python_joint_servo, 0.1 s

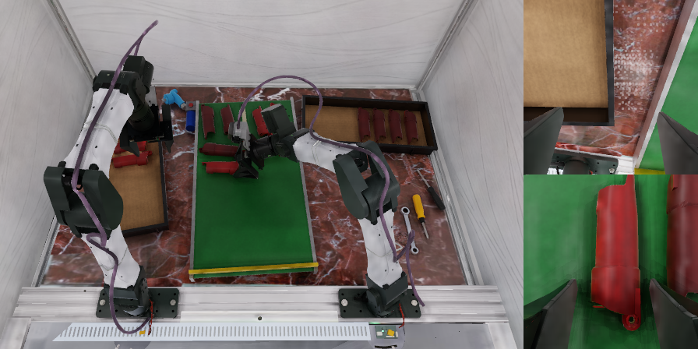R joints 32 123 85 -8 -48 -37, 377 67 64, -1 88 -48, 100 0 -1, 59. L joints -5 105 104 -76 -4 -14, 354 279 183, 23 3 -97, 16 -99 0, 74. Camera -182 6 952, 51 -1 -86, 0 -100 1
right.servo_j([0.564, 2.152, 1.490, -0.144, -0.837, -0.638])
right.gripper.move(0.059)
left.servo_j([-0.091, 1.832, 1.819, -1.334, -0.061, -0.244])
left.gripper.move(0.074)

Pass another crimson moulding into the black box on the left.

right.servo_j([0.564, 2.156, 1.477, -0.128, -0.834, -0.633])
